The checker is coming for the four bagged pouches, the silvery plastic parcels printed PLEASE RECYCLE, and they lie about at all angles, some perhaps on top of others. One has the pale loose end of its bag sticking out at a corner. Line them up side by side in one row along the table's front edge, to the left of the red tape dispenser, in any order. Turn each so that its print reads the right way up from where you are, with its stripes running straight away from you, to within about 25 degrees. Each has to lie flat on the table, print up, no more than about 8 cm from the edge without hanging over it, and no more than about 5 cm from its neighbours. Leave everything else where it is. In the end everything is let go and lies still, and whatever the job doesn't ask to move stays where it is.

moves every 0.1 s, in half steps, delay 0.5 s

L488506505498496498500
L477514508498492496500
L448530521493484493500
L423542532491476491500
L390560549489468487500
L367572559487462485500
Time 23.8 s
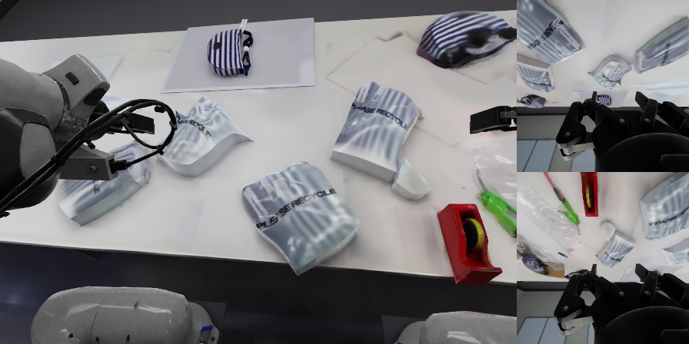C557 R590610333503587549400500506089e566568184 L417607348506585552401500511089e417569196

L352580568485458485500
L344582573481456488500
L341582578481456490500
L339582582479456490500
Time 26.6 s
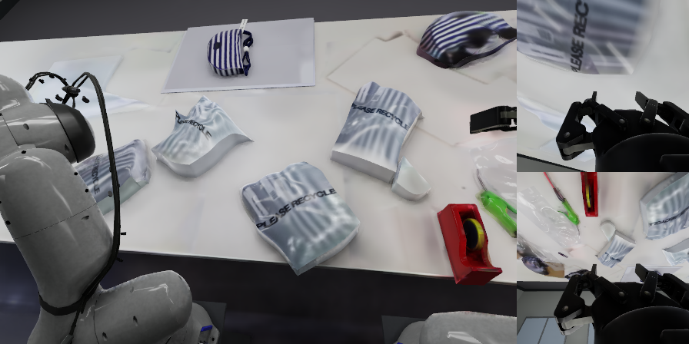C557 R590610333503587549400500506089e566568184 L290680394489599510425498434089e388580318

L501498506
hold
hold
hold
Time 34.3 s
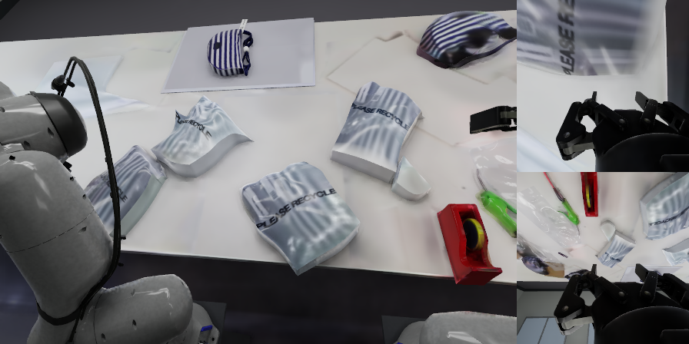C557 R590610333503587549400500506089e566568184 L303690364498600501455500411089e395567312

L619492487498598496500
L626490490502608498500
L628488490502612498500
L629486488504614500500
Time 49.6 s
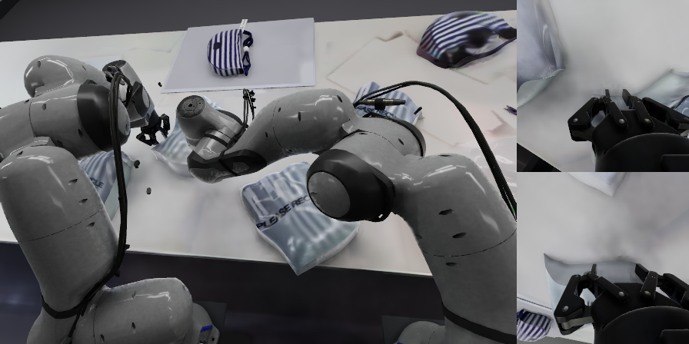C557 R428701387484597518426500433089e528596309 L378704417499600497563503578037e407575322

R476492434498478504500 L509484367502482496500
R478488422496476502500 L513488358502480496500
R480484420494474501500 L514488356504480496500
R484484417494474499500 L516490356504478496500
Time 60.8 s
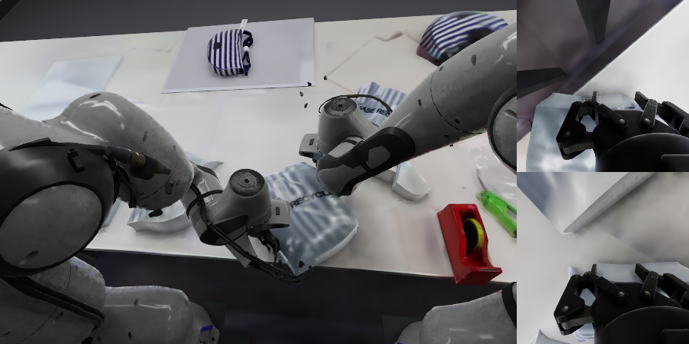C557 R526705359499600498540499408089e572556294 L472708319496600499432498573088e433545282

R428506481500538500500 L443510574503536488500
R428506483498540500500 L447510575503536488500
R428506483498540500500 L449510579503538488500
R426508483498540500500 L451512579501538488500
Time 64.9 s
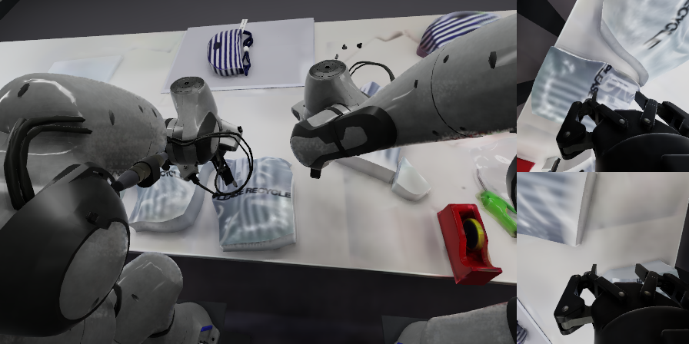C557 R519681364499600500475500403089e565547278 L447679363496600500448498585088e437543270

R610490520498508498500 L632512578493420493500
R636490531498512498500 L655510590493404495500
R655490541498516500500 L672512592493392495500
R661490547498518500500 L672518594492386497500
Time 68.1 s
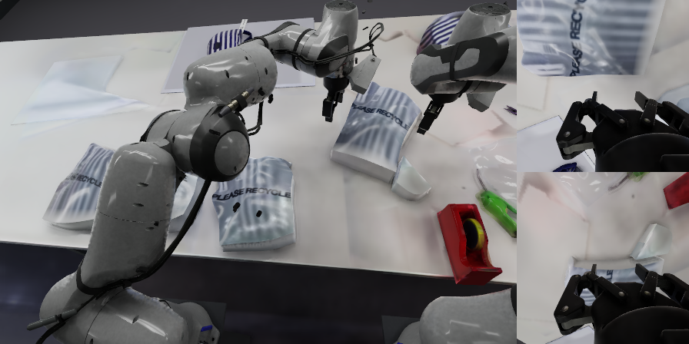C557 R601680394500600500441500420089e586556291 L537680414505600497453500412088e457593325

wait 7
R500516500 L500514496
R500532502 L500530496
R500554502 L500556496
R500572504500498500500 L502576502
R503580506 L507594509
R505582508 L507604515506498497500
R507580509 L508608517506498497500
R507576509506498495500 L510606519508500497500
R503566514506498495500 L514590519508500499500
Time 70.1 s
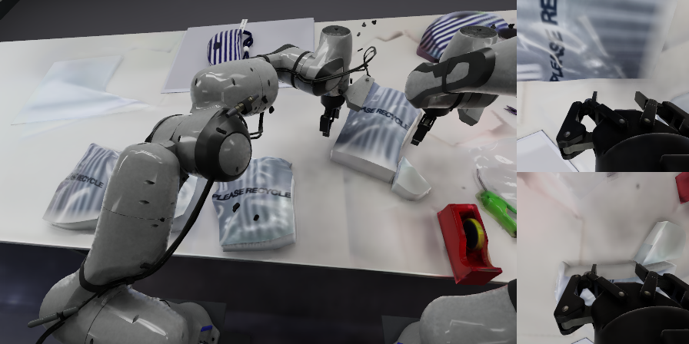C557 R600694393497600498440497420089e588561297 L535697411504600493453496412088e457599327

R473508537505500493500 L549510507510500497500
R475506529505500493500 L540506502510498499500
R478506520503500494500 L532506499510496499500
R470502499503496494500 L512504477510492501500
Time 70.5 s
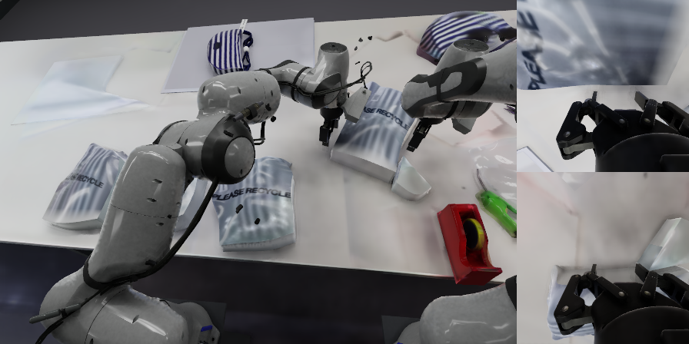C557 R599701393496600498441496420089e589564300 L536707409505600492453495412088e458603328

R460500480503492494500 L498500454512488503500
R446500459504490496500 L479500426513486507500e491394467
R434498442504486496500 L464498401511484511500e490378455
R425496431506484497500 L457496388509482509500
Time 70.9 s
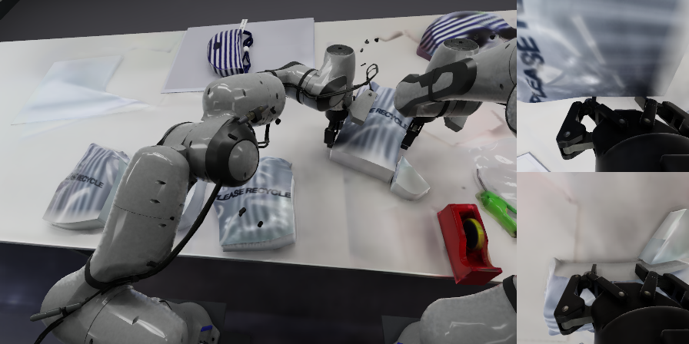C557 R595701395497600498442497419089e588565301 L540707407505600492452496412088e459603328

R423494427506482497500 L454496378509482507500
R421492425506482497500 L456494378506482501500
R421492425506480497500 L458494377506482499500
R421490427508480499500 L458494377506480497500
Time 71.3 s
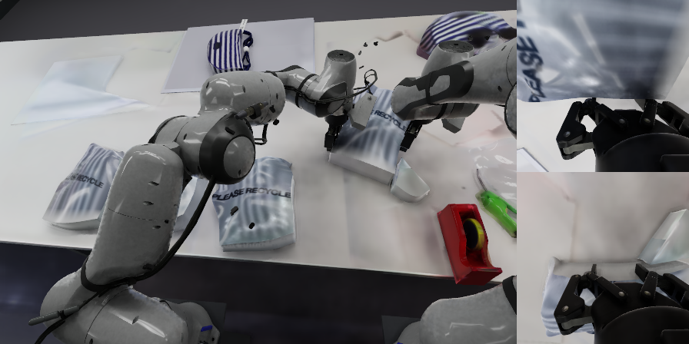C557 R593701393498600497445497417089e586564300 L538708403503600496457498410088e458597326

R421490427508480499500 L460492379506480495500
R423488427508480499500 L463492381505480493500
R423488427508482499500 L467490383505480493500
R425486427508480497500 L467490385505480493500
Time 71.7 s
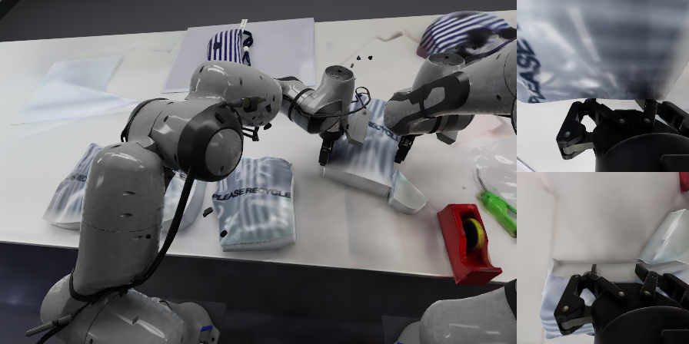C557 R586702382499600496451496413089e584559296 L529708389498600497464497407088e455582321

R425486427508480497500 L469488386505482493500
R425486427508480499500 L471488390505482493500
R427486429510480499500 L474486392507482493500e495442428
R431486432510482499500 L480488397507482491500e499448430
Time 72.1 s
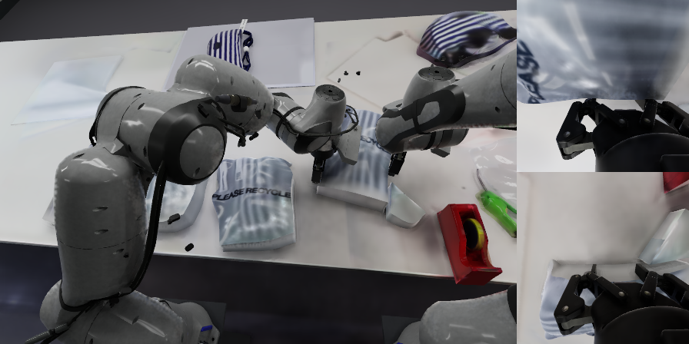C557 R577702372499600496459496409089e581555291 L520709373497600497473497404088e452571314

R435488434508482499500 L485488403507482493500
R445490445508486499500 L493488422507486493500
R454492458508488499500 L502490442507490493500
R465492475508492499500 L515490468507494491500
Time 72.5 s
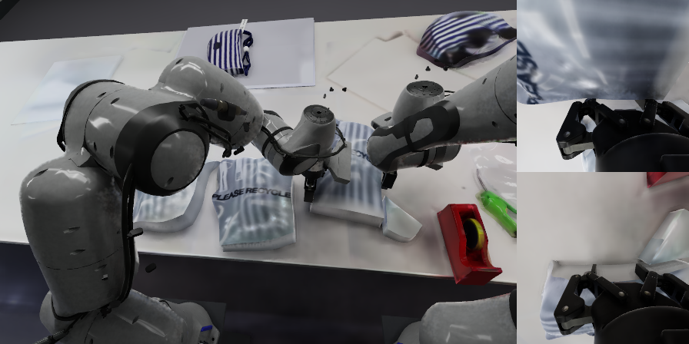C557 R569702361499600496467496406089e578551286 L512709357496600497481496402088e449562306

R475492488508496499500 L523490490507496491500
R482492496508498499500 L530490501507498493500
R484492500508498501500 L533488507507498493500
R484492500508498501500 L533488507507498493500
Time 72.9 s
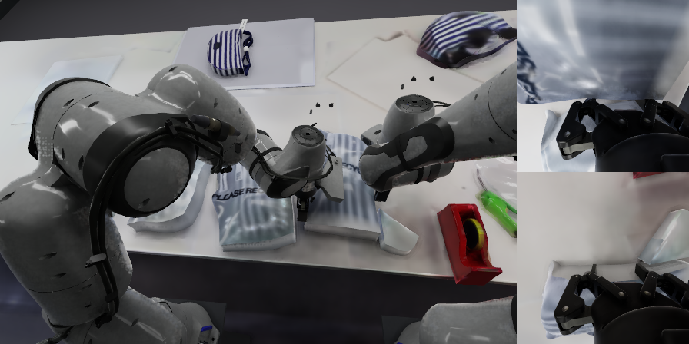C557 R562702352499600496475496403089e575549281 L505709342496600497489496401088e448556299

R484492500508498501500 L533488507507498493500
R486492499506498499500 L533490507505500493500
R486494499 L531490507505500493500
R486496499 L529490507505500493500
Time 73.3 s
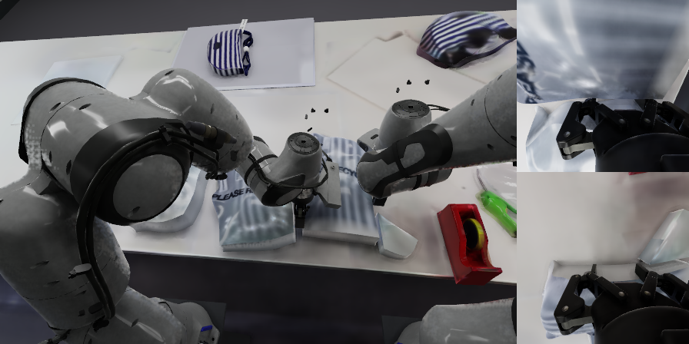C557 R560702350500600496477496403089e574548279 L503709339497600497491497400088e447555297

R484496502 L529490509505500493500
R486496501 L529490509503500494500
R486496501 L529490509504500496500
R486496501 L529490509504500496500
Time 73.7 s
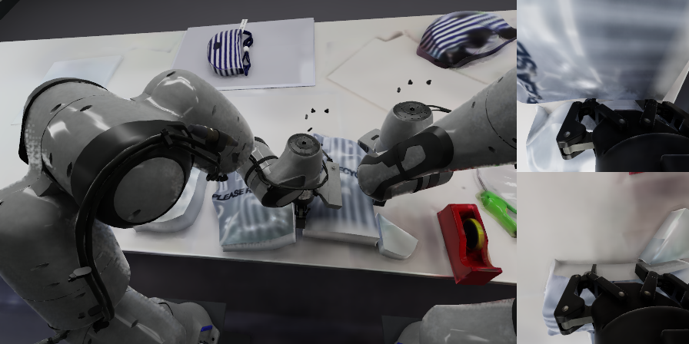C557 R560702350500600498477498403089e573547279 L504709339497600498491498400088e448555296

R498498498 L515492511504500496500
R512500497 L501494512504500496500
R524498494 L489492515504500496500
R535498493 L479490516504500496500
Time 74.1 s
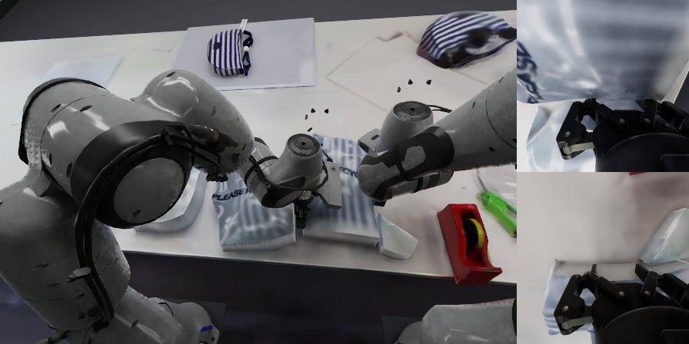C557 R560702350500600499477499403089e573547278 L504709339498600498491498400088e448555296

R534480495 L479470514
R532464497 L481450512
R524436498 L485412509
R520412494 L484382506
R517400488 L482368502500506502500
R517394486 L478362500500506504500
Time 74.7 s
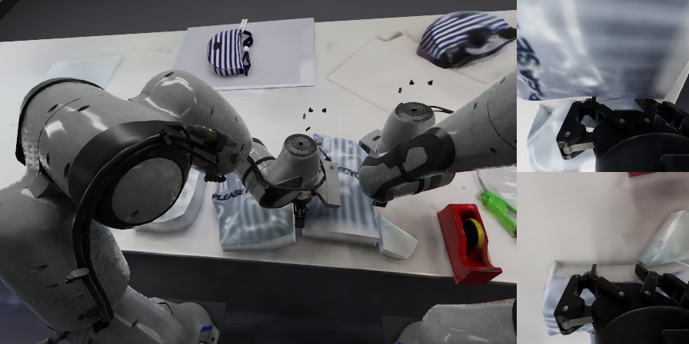C557 R561701349500600499477499403089e573547277 L503709340499600499492499400088e447554295

R522400482500506498500 L462374498502516504500
R526406477502514498500 L445386497504524504500
R533408471508530499500 L410396501511542505500
R541406464512544501500 L384398501516556504500
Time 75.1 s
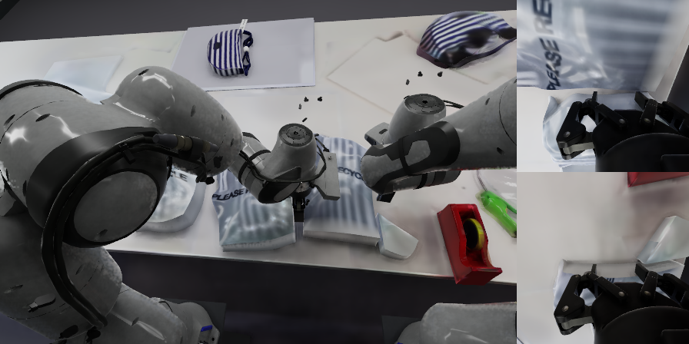C557 R563694350499600501477500403089e572545271 L503699341501600500494500400088e443550289

R550398459518558502500 L358394504523568508500
R556392454520566502500 L342386503525576510500
R558388450522572504500 L333382500527580511500
R557386448523574508500 L335378496529582513500
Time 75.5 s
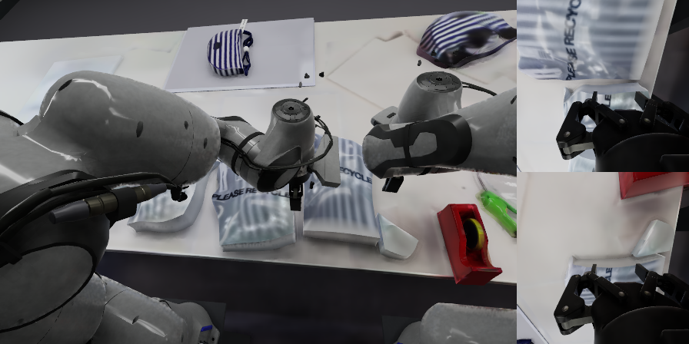C557 R564680350499600503473502404089e568541256 L501681342502600502488502401088e436543272

R557388448523574512500 L339380493530584515500
R558390450523574514500 L342380491530584519500
R556392450524572516500 L346382491530584523500
R554392453524572518500 L348384490531584525500
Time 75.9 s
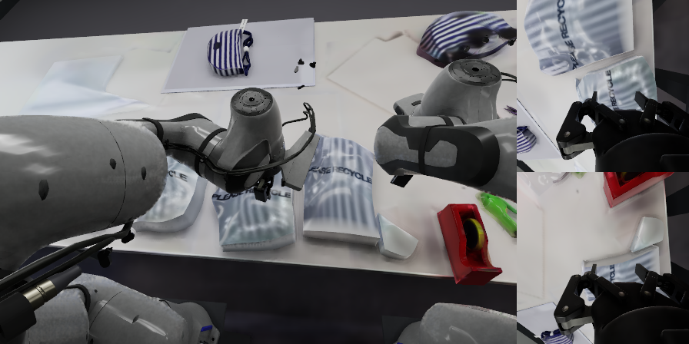C557 R569666348499599513448510415089e563541238 L483667345502599513457512410088e427541252

R552394453524572520500 L351386492531582529500
R552394453524570524500 L349388492531580531500
R548404455522564524500 L357396494529572531500
R544412458520558524500 L363404495527564532500
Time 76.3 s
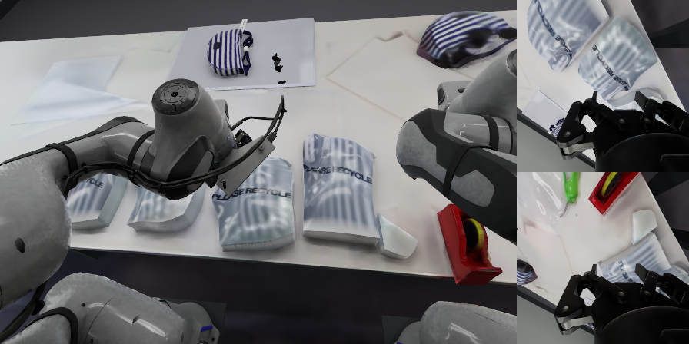C557 R576650344500597526421516441089e556547217 L459650347504596526426520436088e413547228

R537428462516550523500 L383420495523554530500e479580430
R531440467514542521500e443556471 L397432496519546530500e487564447
R526456473509532515500e452542484 L415448498515534527500
R522468478505526514500 L428458499508524523500
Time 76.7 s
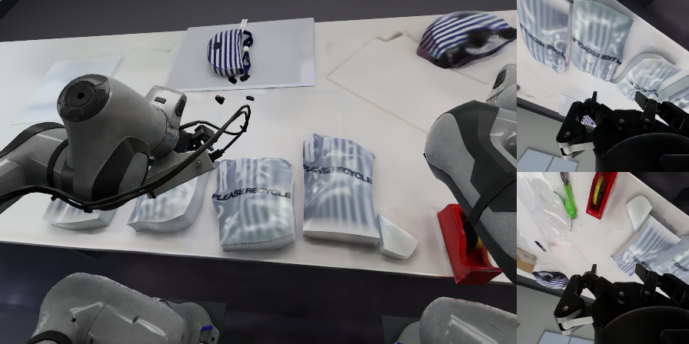C557 R583634339502592538405513473089e549557201 L439633348506592540405518474088e401560210

R516482482501518508500 L446472499504514518500
R509492487499512506500 L458482500499508514500
R507498489496506504500 L464488499497504512500
R505500491496504504500 L466490499497502512500
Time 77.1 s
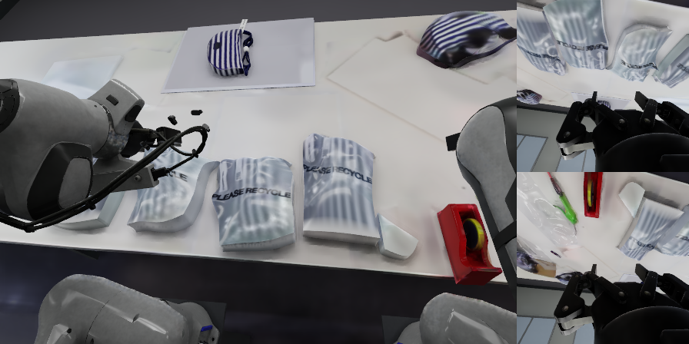C557 R588623336502588548400504497089e542566193 L425622348509586550400509502088e395572199

R505500491496504504500 L466490499497502510500
R505500491496504504500 L466490499497500510500
R505498493496504504500 L470490501497500508500
R506496495 L480494502497500506500
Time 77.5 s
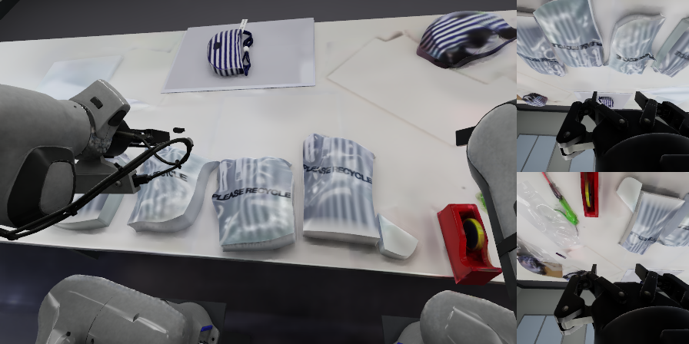C557 R589619334504586550400502504089e539570192 L421618348510584553401505510088e394576197

R502494500 L488498501
R500494502 L496502502
R498494502 L500504504
R498496502 L500504504
